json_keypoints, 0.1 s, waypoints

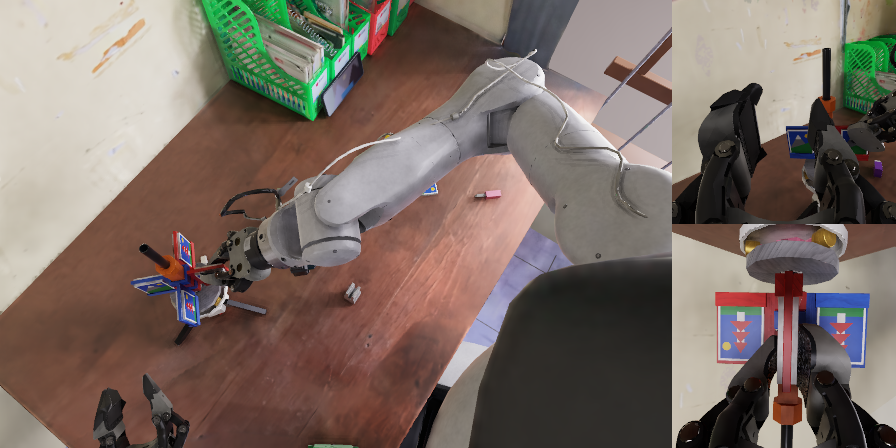R 474 -124 219, 68 33 -66, -47 88 -4, 13. L 458 59 350, 61 -74 28, -75 -65 -9, 31. Camera 229 -14 903, 12 -34 -93, -94 -34 0
{"right": {"points": [392.5, -163.6, 297.9, 481.3, -138.3, 219.5, 465.8, -109.5, 218.1]}, "left": {"points": [384.7, 147.8, 315.9, 438.5, 42.2, 347.5, 477.0, 75.7, 352.2]}}

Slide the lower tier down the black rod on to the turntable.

{"right": {"points": [391.2, -163.1, 291.7, 476.4, -132.2, 212.4, 466.9, -114.7, 211.6]}, "left": {"points": [384.7, 147.2, 316.8, 439.0, 41.6, 348.0, 477.7, 75.7, 352.9]}}
